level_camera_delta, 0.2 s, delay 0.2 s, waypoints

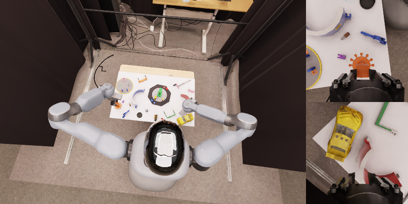R 333 1288 376, 24 94 24, -71 0 70, 30. L -306 1284 405, 0 100 -2, -25 -1 -97, 28. Camera 1400, 1 95 31, 100 -1 0

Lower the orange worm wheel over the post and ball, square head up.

R500500499500500500499 L572448528501522499487
